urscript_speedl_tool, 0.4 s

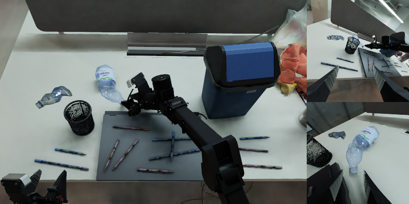R -69 808 569, -77 49 40, 57 25 79, 47. L -263 727 253, 25 18 95, 90 -40 -16, 88. Camera 856, 2 82 57, 100 -3 0

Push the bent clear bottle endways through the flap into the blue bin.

speedl(in_tool([-0.022, -0.001, 0.057, 0.00, -0.01, 0.00]), a=5) # right
rq_move(122) # right
speedl(in_tool([0.000, 0.000, 0.000, 0.00, 0.00, 0.00]), a=5) # left
rq_move(0) # left
